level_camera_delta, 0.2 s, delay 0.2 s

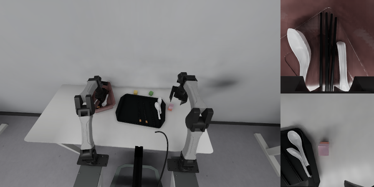R 289 716 485, 3 98 17, 93 4 -36, 74. L -348 860 592, 4 99 15, 98 -1 -20, 25. Camera 883, 1 78 62, 100 -2 0

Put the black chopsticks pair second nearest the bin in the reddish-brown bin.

R500500500500500500499 L500414485509500500523
